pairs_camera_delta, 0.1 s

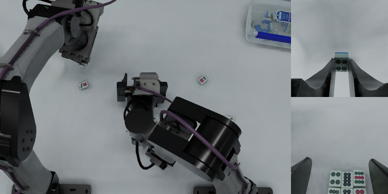R -15 -55 871, -4 -92 38, 100 -1 8, 71. L -170 -103 872, 10 6 99, 95 30 -11, 16. Camera 860, -1 -32 -95

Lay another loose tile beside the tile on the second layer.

R: position x=+16 y=+34 z=+16 rotation rx=-13.0 ry=+0.1 rz=-14.6 grip=-27 | L: position x=+38 y=+15 z=-10 rotation rx=+1.4 ry=-1.8 rz=-8.8 grip=-7
